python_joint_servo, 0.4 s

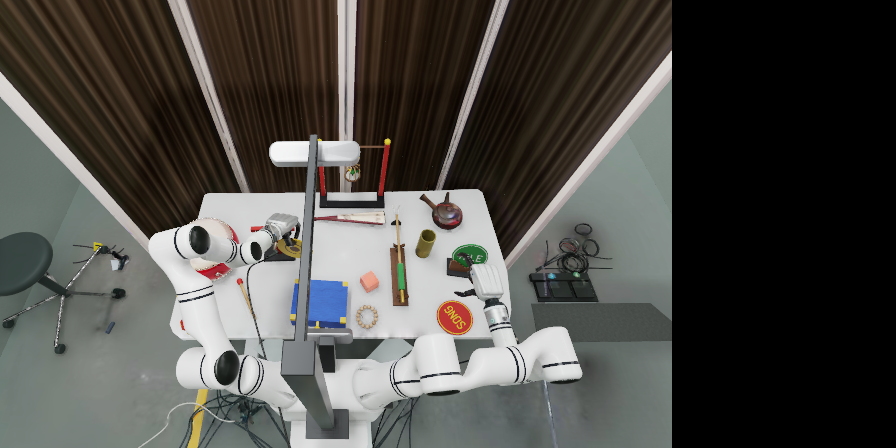R joints 6 -64 1 -87 -91 87 12, 335 -391 219, 43 64 -63, 85 -6 52, 105, tips -16 70 141, -23 160 145, -23 74 84, -38 78 71, -54 82 61. L joints -94 -56 9 -105 -3 28 24, 453 123 218, -20 -33 -92, 97 -22 -13, 4, tips -7 96 107, 11 104 142, 15 79 82, 32 81 74, 49 84 68. Camera -158 -37 1309, 53 2 -85, 1 -100 -2
right.servo_j([0.108, -1.124, 0.018, -1.512, -1.596, 1.518, 0.211])
right.gripper.move(0.105)
right.move_thumb(-0.016, 0.070, 0.141)
right.move_index(-0.023, 0.160, 0.145)
right.move_middle(-0.023, 0.074, 0.084)
right.move_ring(-0.038, 0.078, 0.071)
right.move_little(-0.054, 0.082, 0.061)
left.servo_j([-1.645, -0.979, 0.162, -1.828, -0.046, 0.486, 0.418])
left.gripper.move(0.004)
left.move_thumb(-0.007, 0.096, 0.107)
left.move_index(0.011, 0.104, 0.142)
left.move_middle(0.015, 0.079, 0.082)
left.move_ring(0.032, 0.081, 0.074)
left.move_little(0.049, 0.084, 0.068)

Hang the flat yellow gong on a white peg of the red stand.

left.servo_j([-1.617, -1.045, 0.152, -1.772, -0.036, 0.506, 0.408])
left.gripper.move(0.000)
left.move_index(0.011, 0.103, 0.142)
